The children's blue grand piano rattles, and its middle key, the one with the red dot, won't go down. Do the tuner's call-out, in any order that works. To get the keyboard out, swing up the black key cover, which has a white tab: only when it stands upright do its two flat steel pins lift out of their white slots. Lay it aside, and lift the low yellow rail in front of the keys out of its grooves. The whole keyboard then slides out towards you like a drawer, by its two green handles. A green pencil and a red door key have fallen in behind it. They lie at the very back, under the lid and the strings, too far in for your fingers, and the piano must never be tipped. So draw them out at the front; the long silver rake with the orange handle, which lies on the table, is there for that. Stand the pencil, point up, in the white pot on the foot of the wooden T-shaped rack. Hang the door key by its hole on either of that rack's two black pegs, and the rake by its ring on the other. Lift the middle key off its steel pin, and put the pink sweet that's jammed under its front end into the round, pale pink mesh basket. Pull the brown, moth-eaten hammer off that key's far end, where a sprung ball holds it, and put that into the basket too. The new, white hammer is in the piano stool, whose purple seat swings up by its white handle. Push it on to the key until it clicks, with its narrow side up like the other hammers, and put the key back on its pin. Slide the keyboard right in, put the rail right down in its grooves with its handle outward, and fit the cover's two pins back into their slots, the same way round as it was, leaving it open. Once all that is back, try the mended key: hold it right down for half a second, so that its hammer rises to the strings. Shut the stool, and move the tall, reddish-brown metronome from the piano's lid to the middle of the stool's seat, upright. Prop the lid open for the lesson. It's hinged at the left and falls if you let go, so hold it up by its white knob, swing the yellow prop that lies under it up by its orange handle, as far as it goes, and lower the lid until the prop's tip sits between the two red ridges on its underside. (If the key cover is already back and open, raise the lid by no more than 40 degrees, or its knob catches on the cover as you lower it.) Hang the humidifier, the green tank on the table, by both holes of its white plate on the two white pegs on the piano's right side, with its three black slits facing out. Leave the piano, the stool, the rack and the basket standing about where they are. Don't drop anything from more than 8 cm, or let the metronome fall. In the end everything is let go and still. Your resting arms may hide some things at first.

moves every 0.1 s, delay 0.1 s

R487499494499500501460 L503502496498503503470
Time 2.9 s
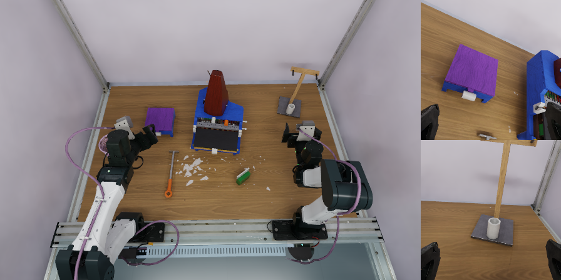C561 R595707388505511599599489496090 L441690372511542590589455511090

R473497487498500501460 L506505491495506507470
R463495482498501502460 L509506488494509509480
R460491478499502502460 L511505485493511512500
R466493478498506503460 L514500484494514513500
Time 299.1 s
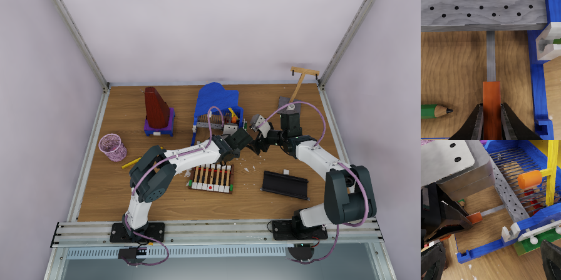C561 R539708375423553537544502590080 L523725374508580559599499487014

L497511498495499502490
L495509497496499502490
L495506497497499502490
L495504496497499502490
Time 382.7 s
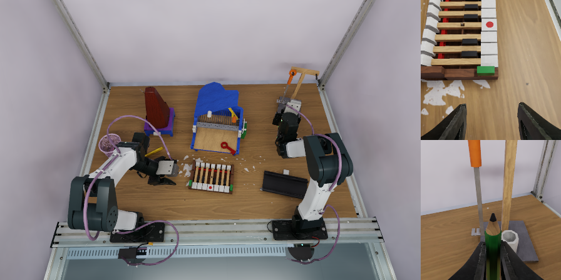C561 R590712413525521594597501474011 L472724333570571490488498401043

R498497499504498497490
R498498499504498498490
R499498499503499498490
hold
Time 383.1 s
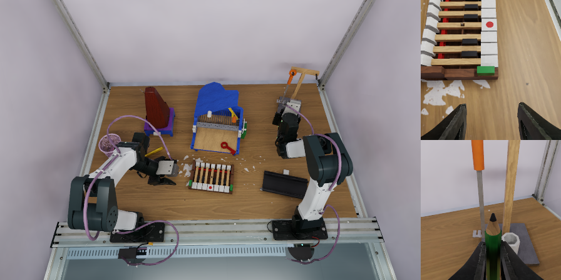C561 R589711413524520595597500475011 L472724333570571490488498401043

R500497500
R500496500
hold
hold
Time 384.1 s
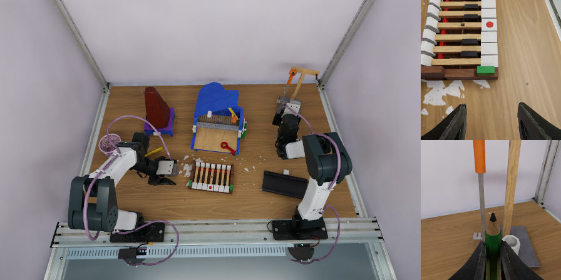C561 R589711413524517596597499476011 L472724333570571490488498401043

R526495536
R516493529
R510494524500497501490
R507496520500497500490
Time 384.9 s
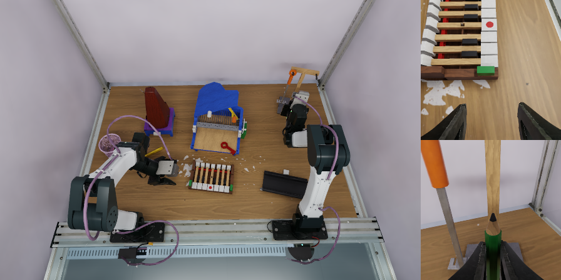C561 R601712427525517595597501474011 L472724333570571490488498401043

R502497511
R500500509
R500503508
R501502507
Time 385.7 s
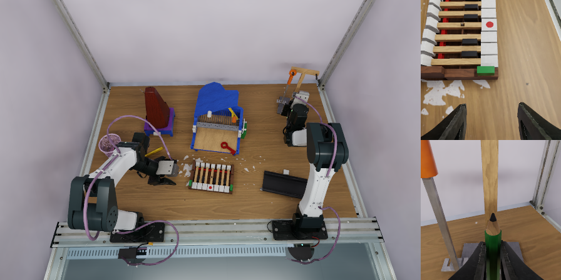C561 R602715428524518595597501475011 L472724333570571490488498401043

R501494506
R501494506
R501494505
R500494504
R499496502
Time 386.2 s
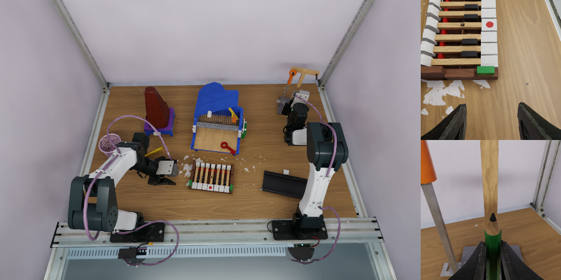C561 R602714430524517595597501475011 L472724333570571490488498401043

R499499501
hold
hold
hold
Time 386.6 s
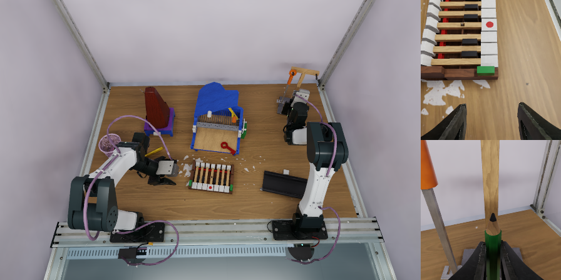C561 R602714430524517596597501475011 L472724333570571490488498401043

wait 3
R500502500
R500504500
R500504500
R500505500
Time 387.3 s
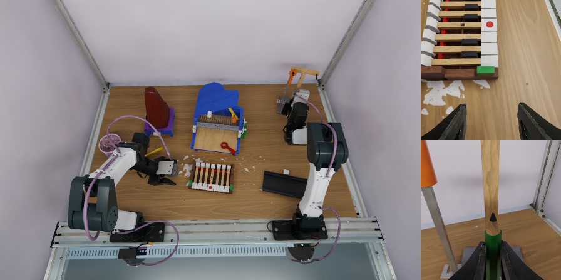C561 R602714430524517595597500475011 L472724333570571490488498401043

R500504500
R500504500
R500503500
R500505500
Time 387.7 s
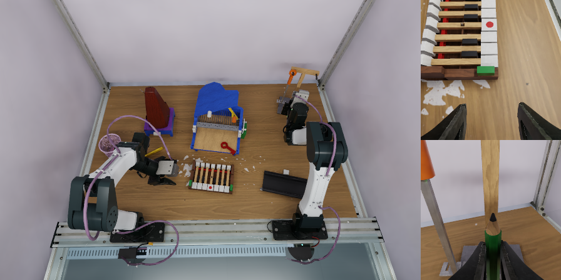C561 R602715430524518595597500475011 L472724333570571490488498401043

R500508500
R500508500
R500505500
hold
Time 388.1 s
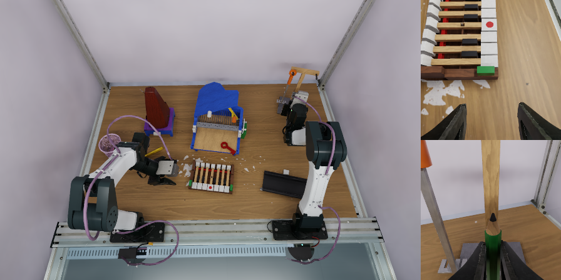C561 R602718430524519595597500475011 L472724333570571490488498401043

hold
hold
R500504499
R500508499
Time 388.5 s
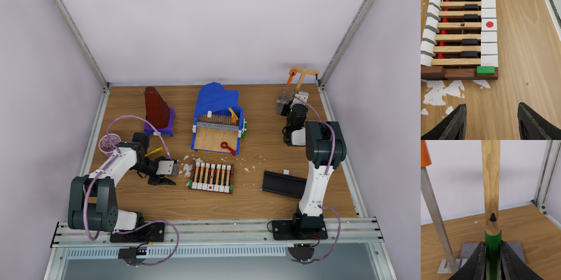C561 R602718430524518595597500475011 L472724333570571490488498401043

R500508498
R499509498
R499508497
R499508497
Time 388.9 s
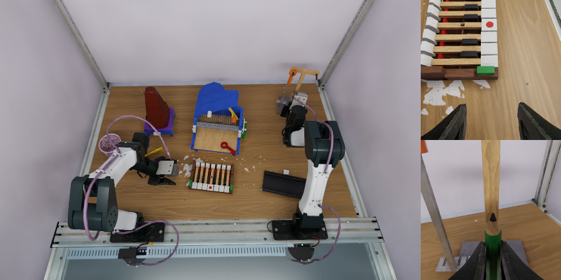C561 R602719430524517596597500475011 L472724333570571490488498401043

R500511496
R500513496
R500513496
R500511496
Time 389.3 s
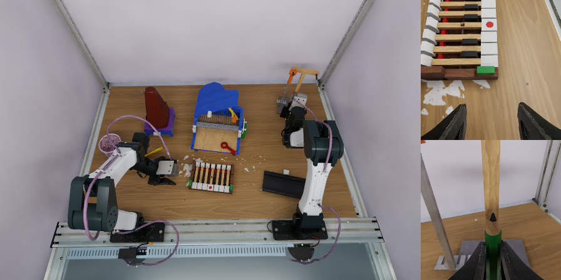C561 R602721431524516596597501475011 L472724333570571490488498401043

R500508496
R500505496499500500524
R500504496499500500524
R500505496499500500521
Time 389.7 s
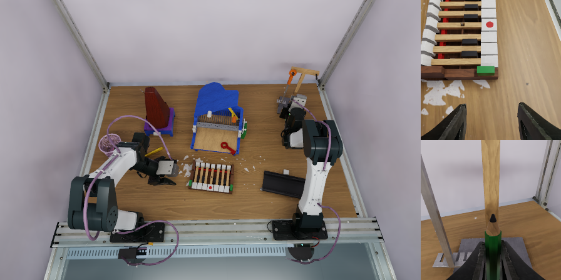C561 R602722430524516596597501475023 L472724333570571490488498401043

R500505496
R500503498
R500502499
hold
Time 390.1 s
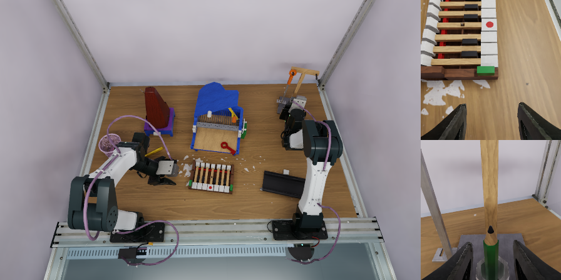C561 R602723429524517596597501475034 L472724333570571490488498401043

hold
hold
hold
hold
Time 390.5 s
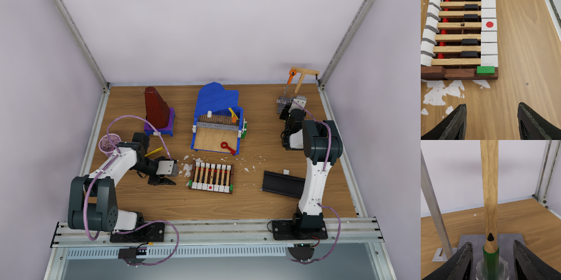C561 R602723429524517596597501475034 L472724333570571490488498401043

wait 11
R496495488
R493491476
R490485466
R487468466504500500500
R480451469505496499500
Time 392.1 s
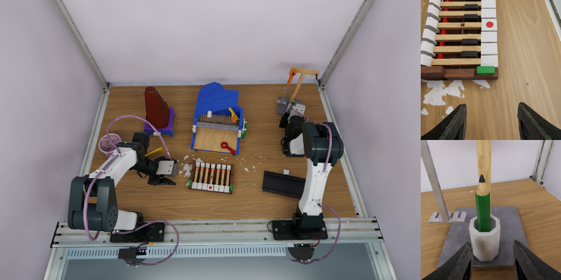C561 R602730420524525594597499476034 L472724333570571490488498401043

R476449470503494497500
R474457468498492496500
R471468467492490496500
R469480465488489496500
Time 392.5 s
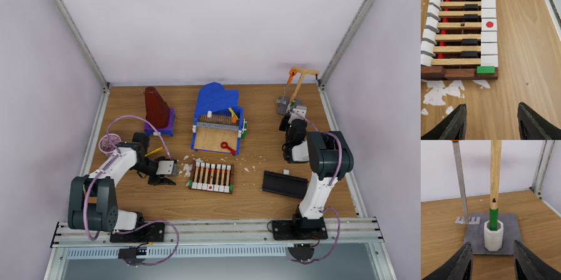C561 R596717410520522596598497480034 L472724333570571490488498401043

R472488468487489496500
R471493466485489496500
R470497465483488495500
R476501472485491496500
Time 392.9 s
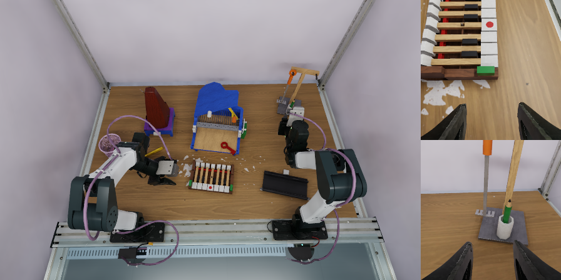C561 R590711402512527595599493489034 L472724333570571490488498401043

R475501470485490496500
R474503468483490496500
R469504463480488495500
R466499461481486495500
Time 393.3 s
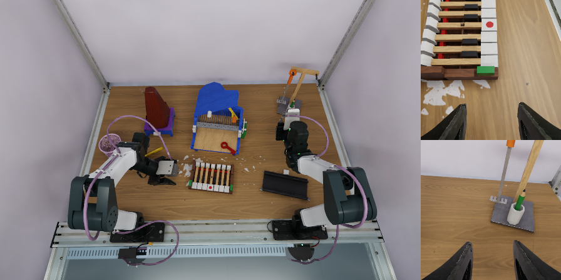C561 R582708393504539592599488501034 L472724333570571490488498401043

R464500462479486494500
R463501464478485493500
R461500465477484493500
R461500465477484492500
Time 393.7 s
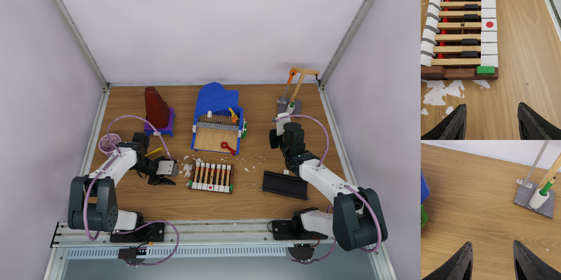C561 R570707383493554584597484518034 L472724333570571490488498401043

R462502465477484492500
R462503466477483492500
R463505469476483492500
R463509472476484492500
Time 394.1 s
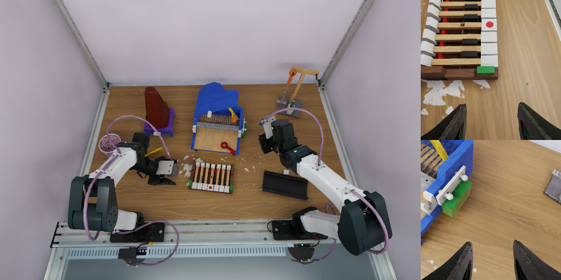C561 R558707375484569571591483538034 L472724333570571490488498401043

R462514476475483491500
R463516478475483491500
R463517483476483491500
R463516486477483492500
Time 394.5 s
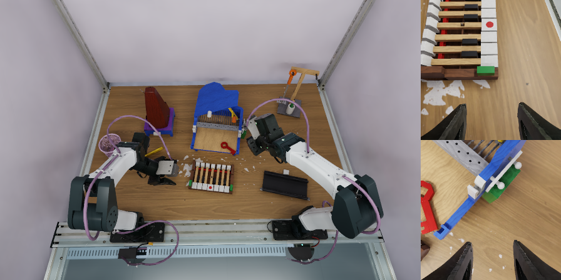C561 R546711371480583551582486555034 L472724333570571490488498401043

R465516488478483493500
R470514489480485494500
R475511490483487494500
R485504489488491496500
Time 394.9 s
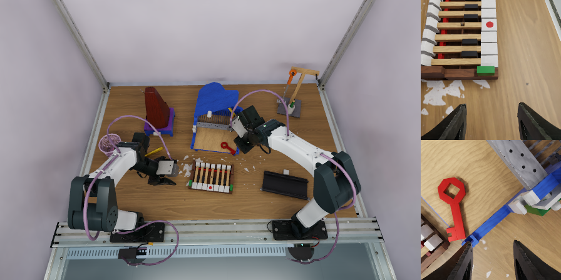C561 R535717372480593532572492569034 L472724333570571490488498401043

R487502489490492496500
R489500489491493497500
R488500492491493497500
R488501492491493497500
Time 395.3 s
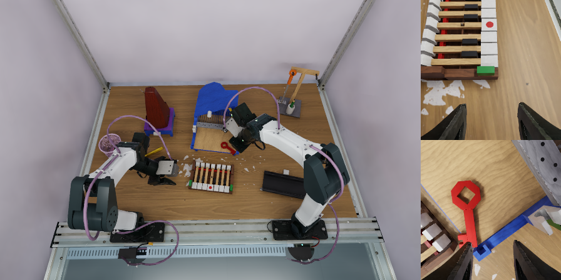C561 R531720372481595523567496574034 L472724333570571490488498401043

R491501491492494497500
R491500491492494497500
R491499491493495498500
R491499491493495498500
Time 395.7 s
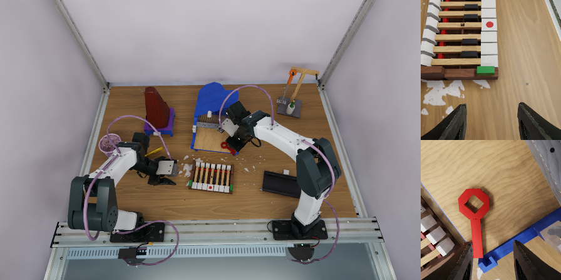C561 R528722372481597517564499577034 L472724333570571490488498401043

R494497490494496498500
R496496490495497498500
R497494490496498499500
R498494491496498499500
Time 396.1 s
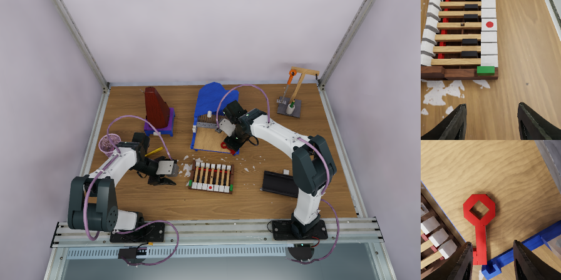C561 R526723372482597514562500578034 L472724333570571490488498401043

R498494491496498499500
R498494491497498499500
R499495492497498499500
R500498493
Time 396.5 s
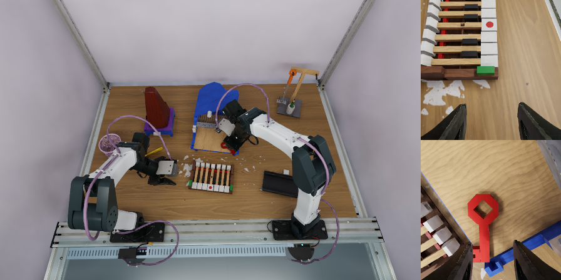C561 R526722372482597513561501579034 L472724333570571490488498401043

R501498496
R501499499
hold
hold
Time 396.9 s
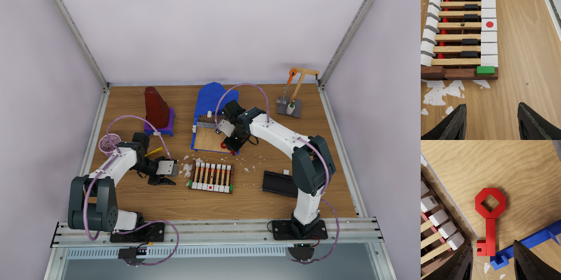C561 R526721370483598510560503580034 L472724333570571490488498401043

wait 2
R498505501
R496509502
R495512502
R495513502
R496515501
R498516501
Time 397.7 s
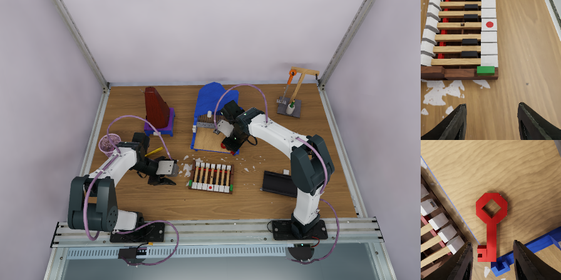C561 R525723370482598510560502580034 L472724333570571490488498401043

R498517500
R499518500
R499516499
R500513499
